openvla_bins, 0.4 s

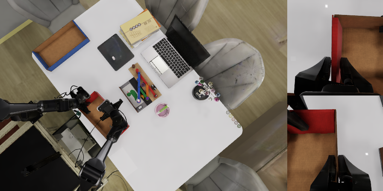R -216 55 1022, -46 -40 79, 72 -69 7, 3. L -346 37 1022, 21 -4 98, 67 74 -12, 17. Camera 1063, 0 -9 -100

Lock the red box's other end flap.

128 128 128 128 128 127 0 127 124 135 128 128 127 23
